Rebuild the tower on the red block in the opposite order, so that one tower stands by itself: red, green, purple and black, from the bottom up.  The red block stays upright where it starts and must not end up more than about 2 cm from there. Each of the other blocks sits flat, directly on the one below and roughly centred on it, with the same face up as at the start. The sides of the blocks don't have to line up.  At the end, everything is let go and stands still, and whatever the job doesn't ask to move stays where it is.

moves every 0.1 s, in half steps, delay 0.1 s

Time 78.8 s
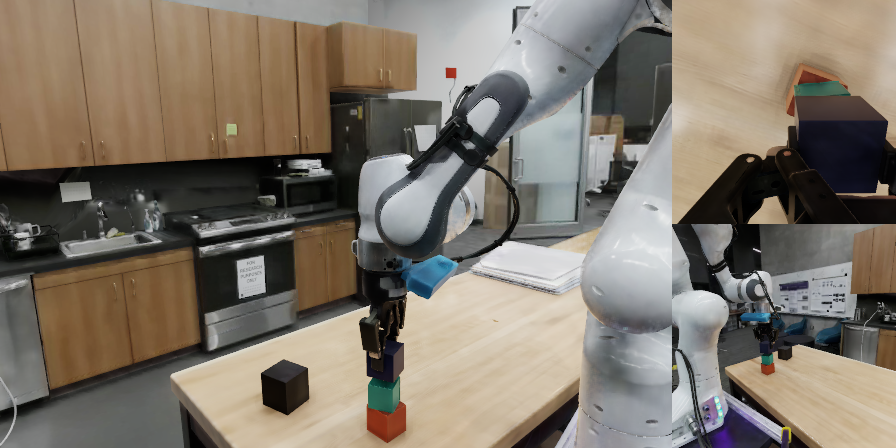C511 R518601431499600500451500413050e598465381

hold
hold
hold
hold
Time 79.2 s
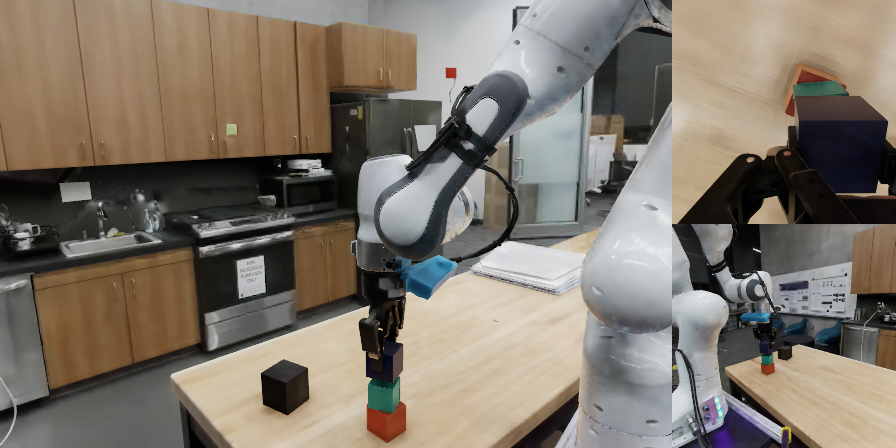C511 R518601431499600500451500413050e598465381

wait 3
R500506502
R498512502
R498512502
R498514504
R496514504
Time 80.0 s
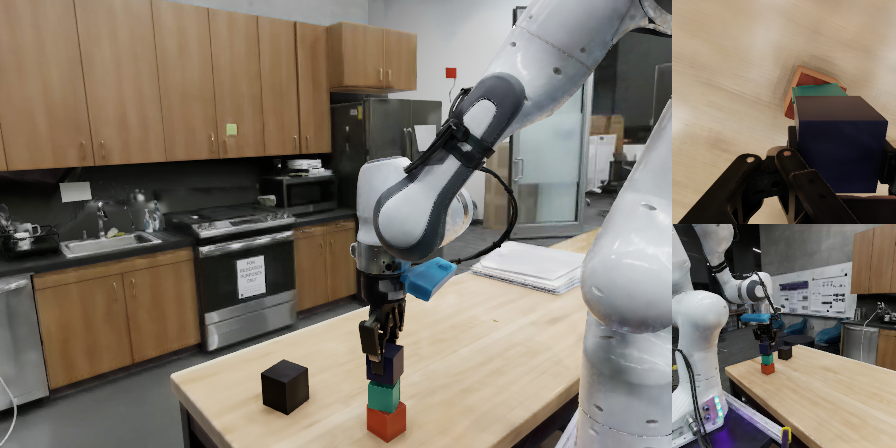C511 R518602431500600499451499413050e597465382

R496514504
R498514504
R498514504
R498514504
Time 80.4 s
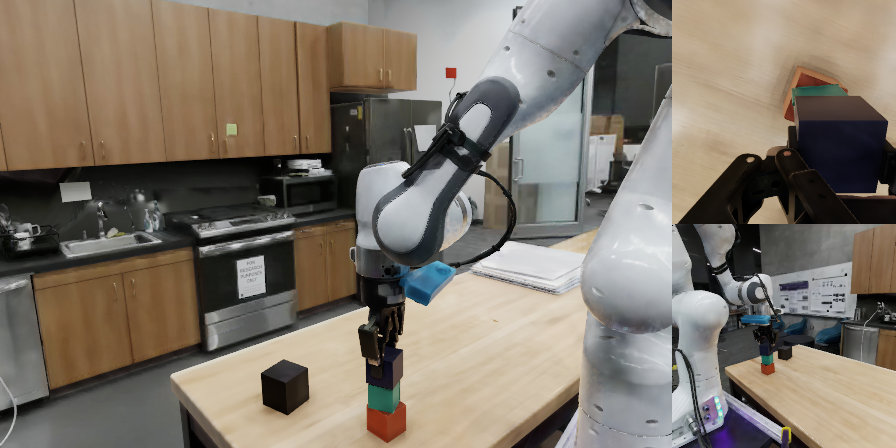C511 R518604431500600499451499413050e595464383

R498514504
R500514504
R502518502
R500500500
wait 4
R502500500500500500539
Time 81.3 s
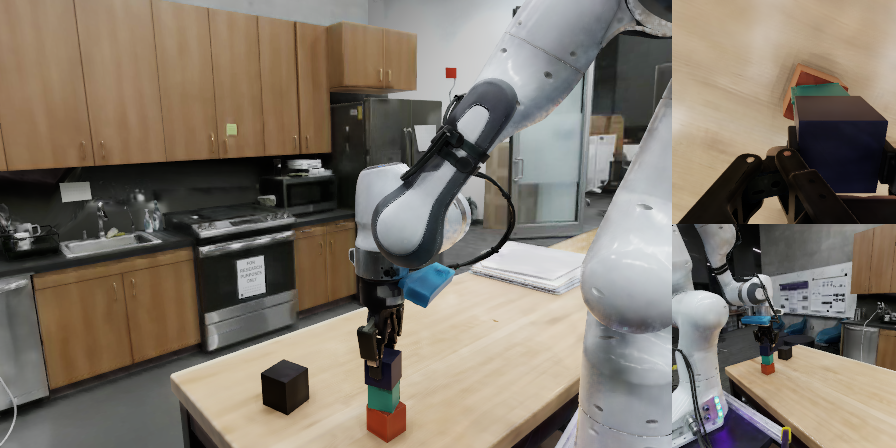C511 R517604431500600499451499413050e594464383

R502500500500500500539
R502500500500500500539
R502500500500500500531
R502500500500500500523
